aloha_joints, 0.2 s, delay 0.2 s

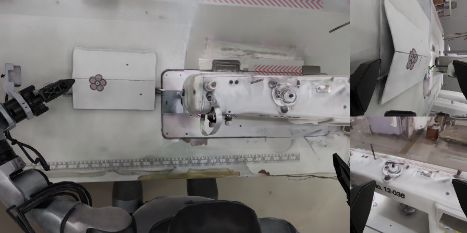R joints 26 -64 -110 -24 79 80 54, 170 -272 308, 87 40 -28, 41 -91 -3, 82. L joints -33 66 7 42 -55 77 -69, 276 266 61, 56 -75 -35, 0 -43 91, 80. Camera 207 118 752, 1 -15 -99, 5 -99 15
[-0.570, 1.156, 0.125, 0.734, -0.958, 1.351, -1.201, 0.98, 0.451, -1.116, -1.926, -0.419, 1.376, 1.404, 0.943, 1.00]

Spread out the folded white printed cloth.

[-0.606, 1.131, 0.111, 0.723, -0.956, 1.368, -1.174, 1.00, 0.451, -1.116, -1.926, -0.419, 1.376, 1.404, 0.943, 1.00]
